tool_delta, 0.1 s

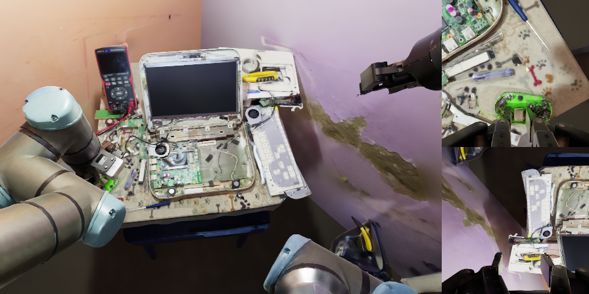R 303 407 332, -6 93 38, -99 0 -14, 50. L -234 735 275, 1 100 0, -44 0 -90, 20. Camera 767, 7 89 45, 100 -8 0

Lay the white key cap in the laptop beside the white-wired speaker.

R500500500500500500499 L500501511500500500499
